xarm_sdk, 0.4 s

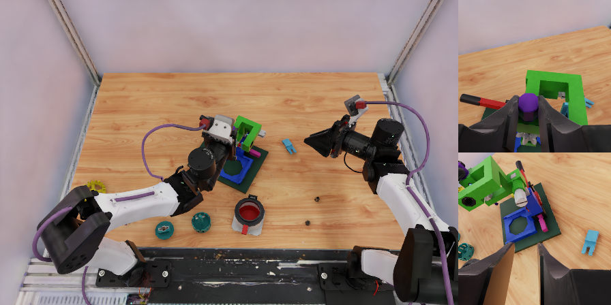R 323 -184 215, 61 78 -17, 68 -62 -40, 27. L 334 35 240, 94 -35 2, -35 -94 -1, 21. Camera -172 22 954, 52 2 -86, 1 -100 -2
right.set_servo_cartesian([323.3, -184.4, 215.4, -112.6, -64.2, -17.5])
right.set_gripper_position(263)
left.set_servo_cartesian([334.1, 35.5, 239.9, -23.6, -88.6, -176.9])
left.set_gripper_position(202)

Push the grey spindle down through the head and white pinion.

right.set_servo_cartesian([323.4, -184.4, 215.5, -112.5, -64.3, -17.6])
right.set_gripper_position(273)
left.set_servo_cartesian([334.3, 35.3, 240.0, -20.0, -88.5, -180.6])
left.set_gripper_position(91)
